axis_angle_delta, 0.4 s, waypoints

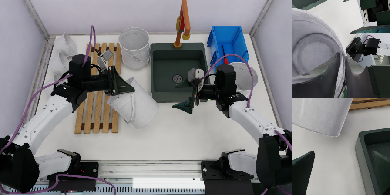R 254 -108 181, 17 97 -20, 99 -16 4, 86. L 252 67 243, 35 -88 -33, -37 -45 81, 7. Camera -171 1 943, 48 1 -88, 0 -100 -1

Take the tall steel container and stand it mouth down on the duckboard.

right position: -2.2 1.4 -6.7; rotation: 0.92 0.29 0.28 3.4; gripper: 8.7
left position: 0.4 1.9 -0.7; rotation: -0.69 0.67 0.29 25.2; gripper: 0.0
